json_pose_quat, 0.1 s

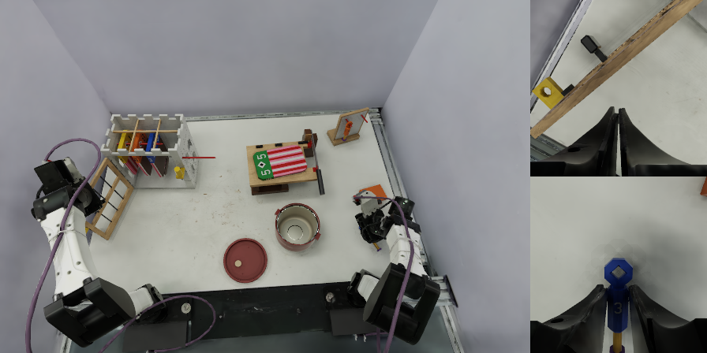R 202 -380 39, 47 17 -87, 44 -90 6, 19. L 276 460 213, 47 32 -82, 57 -82 0, 0. Camera -99 -21 995, 49 -3 -87, -7 -100 -1
{"right": {"position": [0.202, -0.380, 0.039], "rotation": [0.029, -0.940, -0.224, -0.256], "gripper": 0.019}, "left": {"position": [0.276, 0.460, 0.213], "rotation": [0.089, -0.911, -0.283, -0.286], "gripper": 0.000}}

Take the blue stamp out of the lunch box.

{"right": {"position": [0.202, -0.376, 0.029], "rotation": [0.044, -0.934, -0.233, -0.266], "gripper": 0.000}, "left": {"position": [0.275, 0.460, 0.212], "rotation": [0.089, -0.911, -0.284, -0.285]}}
